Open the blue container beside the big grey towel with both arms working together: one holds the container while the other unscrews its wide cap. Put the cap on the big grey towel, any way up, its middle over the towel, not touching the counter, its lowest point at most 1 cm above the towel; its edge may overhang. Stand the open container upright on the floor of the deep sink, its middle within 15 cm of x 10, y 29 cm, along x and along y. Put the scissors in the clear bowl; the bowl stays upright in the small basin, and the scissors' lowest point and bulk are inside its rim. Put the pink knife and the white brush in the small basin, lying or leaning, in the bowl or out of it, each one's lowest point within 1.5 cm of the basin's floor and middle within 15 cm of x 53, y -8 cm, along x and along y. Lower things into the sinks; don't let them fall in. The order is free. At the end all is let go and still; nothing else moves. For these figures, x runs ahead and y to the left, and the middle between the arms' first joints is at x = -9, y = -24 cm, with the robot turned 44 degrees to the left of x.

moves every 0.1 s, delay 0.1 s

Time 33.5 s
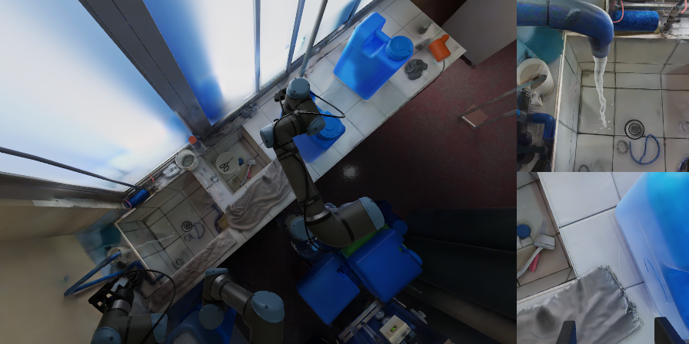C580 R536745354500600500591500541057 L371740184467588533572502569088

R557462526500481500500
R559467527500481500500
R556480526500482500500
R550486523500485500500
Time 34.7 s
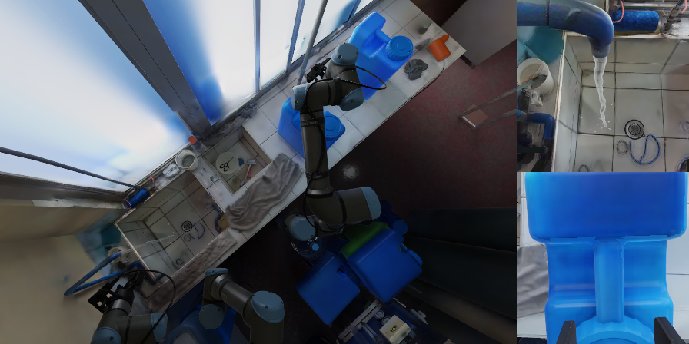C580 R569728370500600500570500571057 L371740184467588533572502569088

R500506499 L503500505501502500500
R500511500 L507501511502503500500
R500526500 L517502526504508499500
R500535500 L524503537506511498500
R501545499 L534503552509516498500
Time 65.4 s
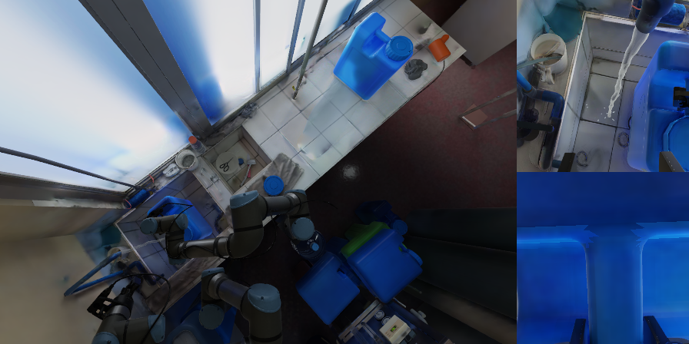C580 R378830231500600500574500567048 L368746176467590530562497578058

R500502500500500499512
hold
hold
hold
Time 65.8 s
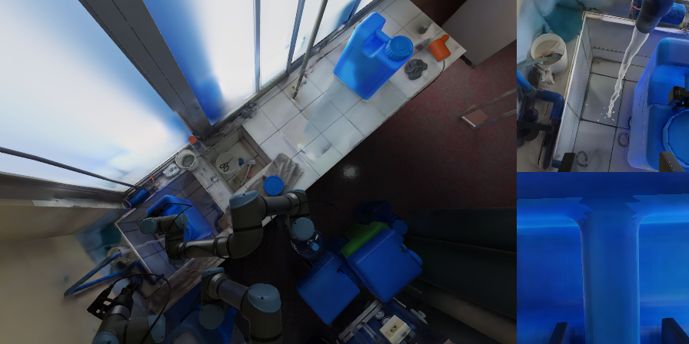C580 R379831231500600500574500568066 L368746176467590530562497578058

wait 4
R500494500
R500489500
R500478500
R500469500
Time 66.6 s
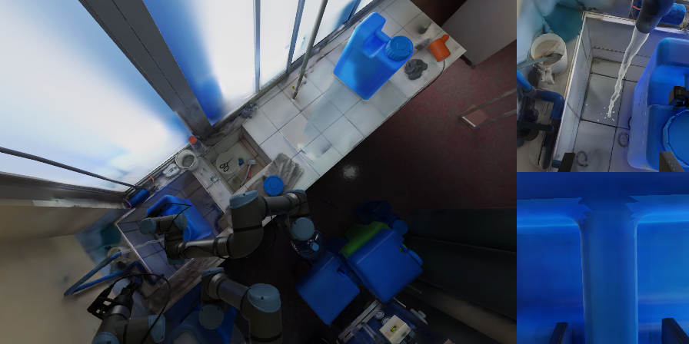C580 R379829231501600500574499568066 L368746176467590530562497578058

R500456500
R500448500
R499441500
R499439500
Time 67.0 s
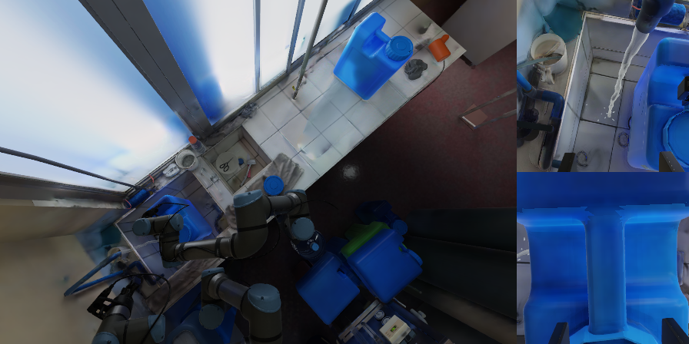C580 R379814231501600500574499568066 L368746176467590530562497578058

R500444500
R500449500
R500464500
R500474500
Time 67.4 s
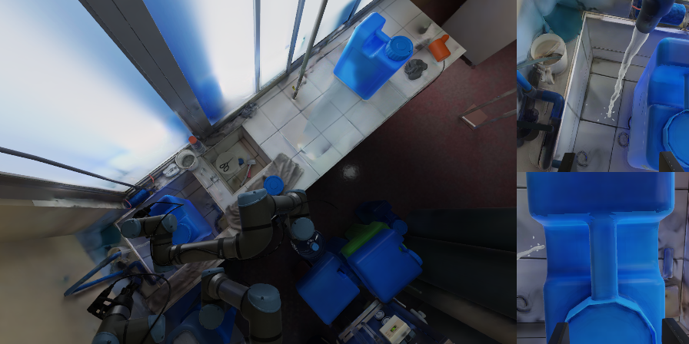C580 R379795231501600500574499568066 L368746176467590530562497578058

R500488500
R500493500
R500497500
hold
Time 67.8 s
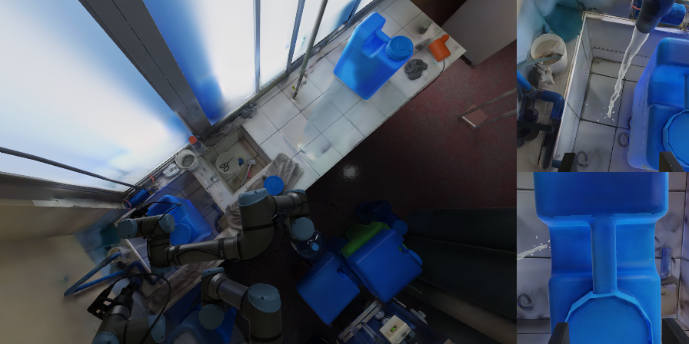C580 R378791231501600500574499568066 L368746176467590530562497578058

hold
hold
hold
hold
hold
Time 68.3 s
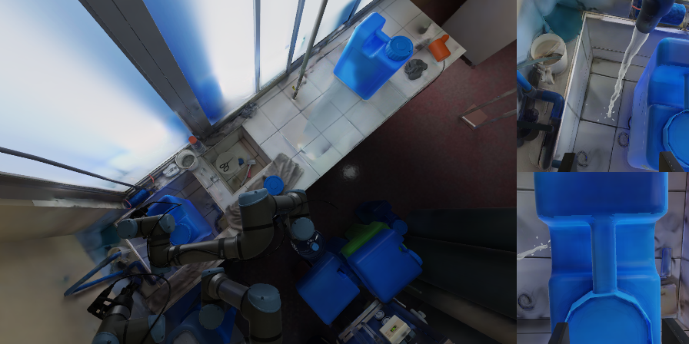C580 R379791231501600500574499568066 L368746176467590530562497578058

hold
hold
hold
hold
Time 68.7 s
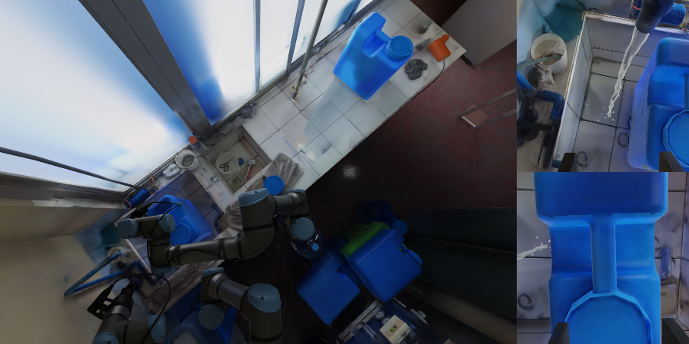C580 R379791231501600500574500568066 L368746176467590530562497578058

hold
hold
hold
hold
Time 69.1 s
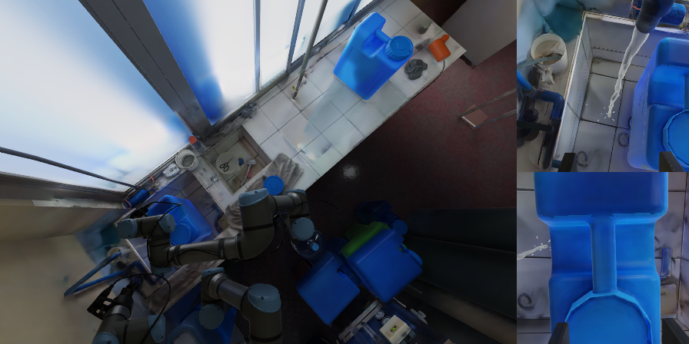C580 R379791231501600500574500568066 L368746176467590530562497578058

done
